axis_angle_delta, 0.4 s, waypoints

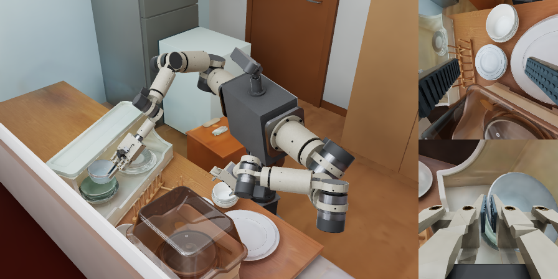R 692 -144 171, 74 6 -67, 32 -91 28, 6. L 376 218 242, -6 -60 -80, -45 73 -52, 76. Base. Head -8 56. Camera 1001 1239 1271, -40 -72 -56, -87 49 0

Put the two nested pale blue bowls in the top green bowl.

right position: 0.8 -1.2 -1.0; gripper: 0.0
left position: 0.0 0.0 0.0
base: 0.0 0.0 0.0
head: 0.1 0.0
